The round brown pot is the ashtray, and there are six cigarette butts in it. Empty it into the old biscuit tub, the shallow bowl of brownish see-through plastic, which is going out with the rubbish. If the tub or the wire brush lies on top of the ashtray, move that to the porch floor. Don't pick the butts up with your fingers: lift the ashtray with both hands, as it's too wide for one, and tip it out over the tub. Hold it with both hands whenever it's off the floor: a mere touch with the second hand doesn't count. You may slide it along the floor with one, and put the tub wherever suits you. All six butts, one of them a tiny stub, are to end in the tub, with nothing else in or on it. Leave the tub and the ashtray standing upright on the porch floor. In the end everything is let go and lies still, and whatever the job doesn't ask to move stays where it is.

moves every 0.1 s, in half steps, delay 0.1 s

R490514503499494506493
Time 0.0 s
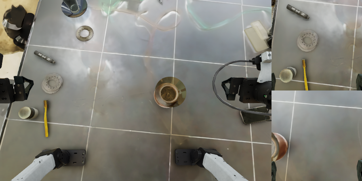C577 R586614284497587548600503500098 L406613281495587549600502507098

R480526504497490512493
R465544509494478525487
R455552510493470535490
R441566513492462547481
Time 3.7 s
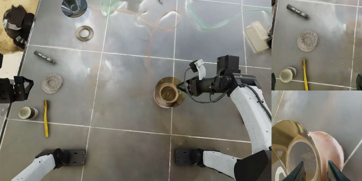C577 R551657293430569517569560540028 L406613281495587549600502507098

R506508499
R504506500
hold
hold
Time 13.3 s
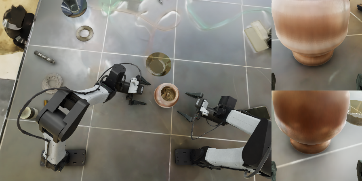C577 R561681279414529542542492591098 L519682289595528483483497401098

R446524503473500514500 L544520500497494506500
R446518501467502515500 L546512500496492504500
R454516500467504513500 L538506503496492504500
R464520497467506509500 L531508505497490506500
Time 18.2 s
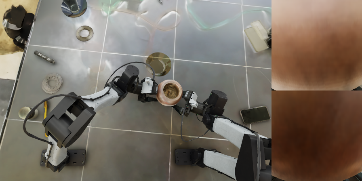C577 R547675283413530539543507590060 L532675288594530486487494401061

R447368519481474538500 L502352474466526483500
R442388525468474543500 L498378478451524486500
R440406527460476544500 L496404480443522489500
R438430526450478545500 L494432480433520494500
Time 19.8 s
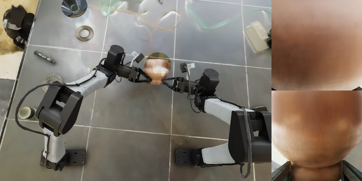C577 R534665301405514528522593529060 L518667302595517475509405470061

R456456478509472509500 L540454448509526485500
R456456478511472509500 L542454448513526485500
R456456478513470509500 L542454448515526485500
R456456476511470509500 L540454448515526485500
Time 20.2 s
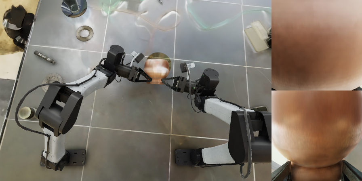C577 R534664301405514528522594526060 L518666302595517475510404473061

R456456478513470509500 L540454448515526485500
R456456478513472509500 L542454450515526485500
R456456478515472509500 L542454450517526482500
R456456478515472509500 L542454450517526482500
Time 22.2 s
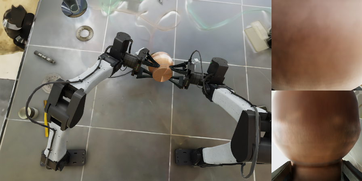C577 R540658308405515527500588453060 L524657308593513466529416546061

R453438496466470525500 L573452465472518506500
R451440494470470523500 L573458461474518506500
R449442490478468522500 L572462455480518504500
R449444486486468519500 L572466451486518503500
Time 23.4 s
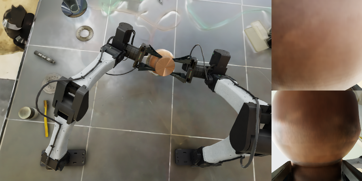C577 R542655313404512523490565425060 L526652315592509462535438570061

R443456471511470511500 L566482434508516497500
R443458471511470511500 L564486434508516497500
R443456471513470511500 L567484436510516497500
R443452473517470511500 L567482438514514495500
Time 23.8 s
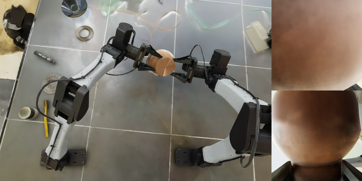C577 R542655313403512523490564424060 L526652314592508461536438570061

R444452475517470511500 L565480438514514495500
R444452475517472511500 L567482438514514495500
R443454473517472511500 L565484436512514495500
R443456473515472511500 L567484436512516495500
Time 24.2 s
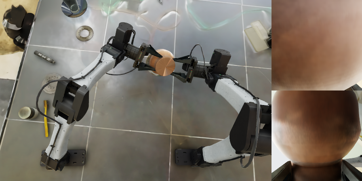C577 R542655314403512523490565425060 L526651315592508461535437569061

R443460469511472511500 L566488434508516497500
R443460469511472511500 L566488434510516497500
R443460469511472511500 L566486434510514497500
R445460469511472509500 L566486434510514497500
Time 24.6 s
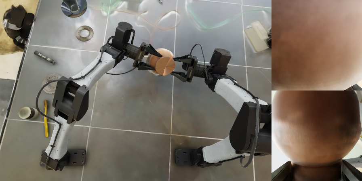C577 R542654314403511523490566426060 L526651315592508461535436569061

R445460469511472509500 L568488432510516497500
R445460469511472509500 L568488432510516497500
R445458471513472509500 L566486434512516497500
R445458471513472509500 L566486434512516497500
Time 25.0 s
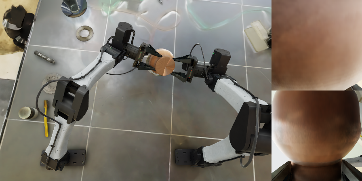C577 R542655314403511522490565424060 L525651315592508461535438570061

R445456473517472509500 L569484436516514495500
R446452475519472510500 L569482438517514492500
R446452475519472510500 L567482438516514495500
R443456473515472511500 L567486436512514495500
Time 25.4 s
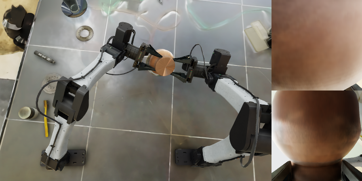C577 R542655314403511522490565425060 L526651315592508461535437569061

R443458471513472511500 L567486436510516497500
R443460471511472509500 L566488434508516497500
R443460469511472509500 L566488432508516497500
R445460469513472509500 L568490434510514497500
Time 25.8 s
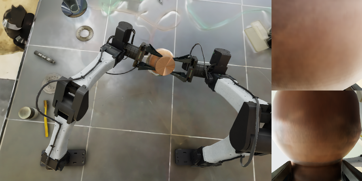C577 R542654314403511522490565425060 L525651315592508461535437569061

R445460471515472509500 L568488434510514497500
R443458471515472509500 L566490434510514497500
R443458471517474511500 L566488434512514497500
R443458471515474511500 L566488434512514497500
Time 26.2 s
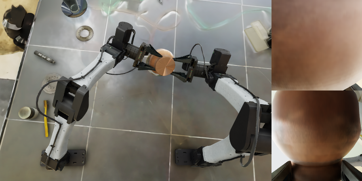C577 R542654314403511522490565425060 L526651315592508461535437569061

R443460469509472509500 L566488434510516497500
R445460469507472509500 L568488432510516497500
R445458471513472509500 L568486434512516495500
R445454473517474509500 L569482436516514495500
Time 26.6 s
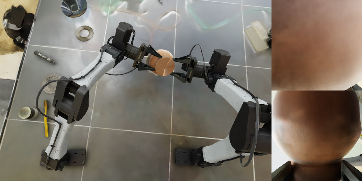C577 R542655313403511522490564424060 L525651315591508460536439570061

R445454473515474509500 L569484436514514495500
R445456473515472509500 L569484436514514495500
R445458471513472509500 L568486434512514497500
R440456461527472506500 L564478426523514492500
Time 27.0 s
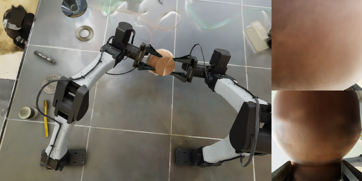C577 R542655314403511522490565425060 L525651315591508460535438570061

R436456453539472505500 L559472418535514487500
R428458438554472499500 L552468407553512481500
R425452426566472496500 L547456399564512476500
R425448422582472495500 L545450396580512469500
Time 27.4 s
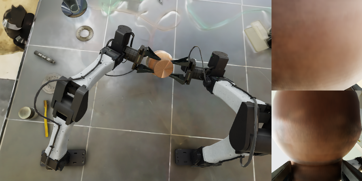C577 R541657312403511522492570429060 L524654313592508461534432565061

R427452422592472492500 L543452396589512466500
R429464422591470490500 L543460398593512464500
R429470424593470490500 L544466402597514463500
R432474432599468489500 L542466410601514461500
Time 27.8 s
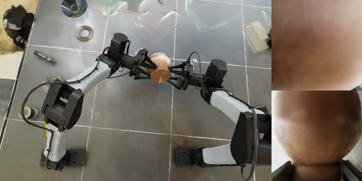C577 R538657306404512526500590457060 L521655306592510463526413542061

R434476434599468487500 L539464416605516461500
R439486441597466485500 L538466428607516460500
R441494445597466485500 L535466439611518458500
R445486451601464483500 L533458445613518458500
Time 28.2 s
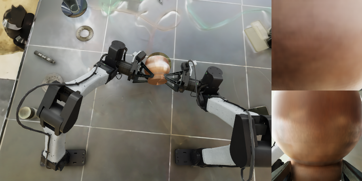C577 R536661301405513529513599500060 L519662301594513468515401502061

R450478454601464481500 L532452449611520460500
R454476454601464479500 L531446445611520462500
R456472452601466479500 L531438441613522462500
R457466450603466479500 L530430435613522462500
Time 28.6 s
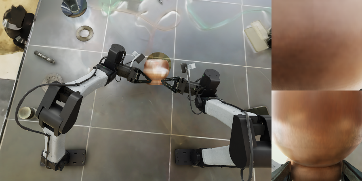C577 R534663300405514528524591534060 L518666301594516470505406466061

R459466449602468477500 L530426431615524462500
R461466449602470475500 L528424425613526464500
R461466449602470475500 L527424419613528464500
R460474451602472475500 L527434417611528464500
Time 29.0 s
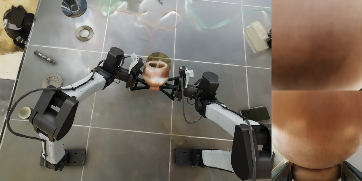C577 R533663295406518527532566568060 L517666298595522476498429429061

R460484455602474475500 L529444415609530464500
R462512461590476476500 L531478417596532469500
R463532465580478477500 L533506417584532475500
R463556471559478485500 L533534421562532478500
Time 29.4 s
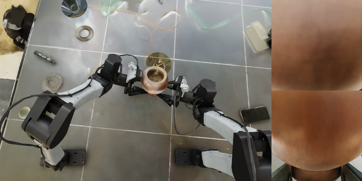C577 R531665291408522532537526589060 L515667295595526486494470405061

R466576475539478491500 L533558421541532484500
R468574477522480494500 L537558422521534486500
R468560477512480499500 L537546420511536487500
R468526483514478503500 L538514426511534485500
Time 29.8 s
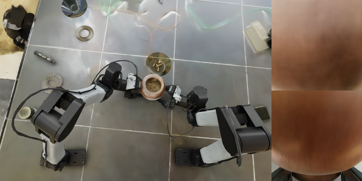C577 R531679290410524536538503593060 L515680294595529492494493400061

R467510487514478505500 L536498429509534483500
R467494491517478507500 L536484431508534481500
R467488491515478507500 L536480431507534483500
R467486489513476507500 L536478429503532486500
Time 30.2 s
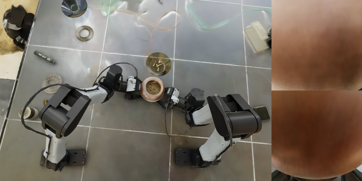C577 R531686289410525537538501592060 L515687294595529492493497400061

R467484489510476505500 L536478429503532486500
R467484489510476505500 L536478429503532486500
R467484489512476505500 L536478429503532486500
R467484489512478505500 L536478429503532486500
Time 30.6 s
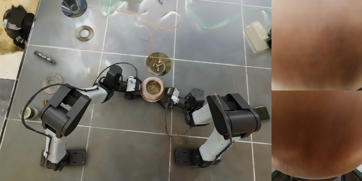C577 R531686290410524537538501592060 L515687294596529492493497400061

R467484489512478505500 L536478429501532486500
R467484489510478505500 L536478429503532486500
R467484489512478505500 L536478429503532486500
R476486496508484501500 L525476448501524492500
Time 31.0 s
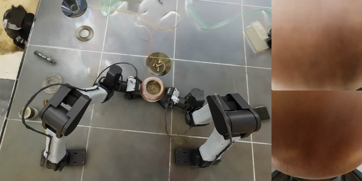C577 R531686290410524537538501592060 L515687294596528492493497400061

R484488503504490498500 L515476467502518496500
R501486506502494496500 L499468486502510498500
R517482509498500496500 L480460506502504500500
R538480497500500498539 L456462506500502498538
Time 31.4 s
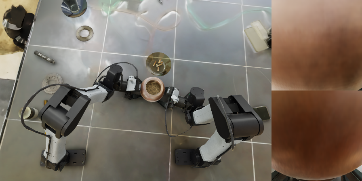C577 R531687289410527535537503593060 L515687294595530491492496400061

R553476485504500500539 L438464505501502494538
R572454476508502497518 L418446509506502495518
R575432465510502495500 L410430500506502497500
R573394465515504487500 L415392497516500505500
